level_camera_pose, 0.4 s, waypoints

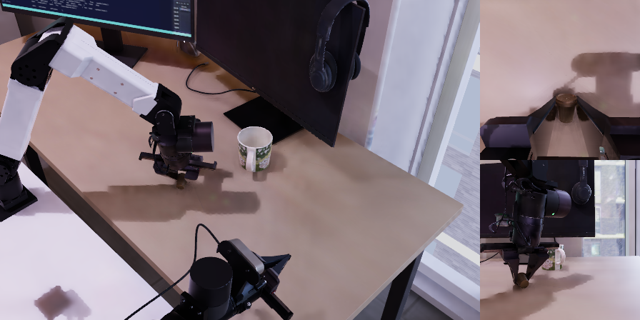R -136 844 893, 4 94 33, 98 3 -21, 25. Camera 862, 0 66 75, 100 1 0
R466711473504594533598503479025

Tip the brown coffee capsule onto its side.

R467709474497599490598500479060
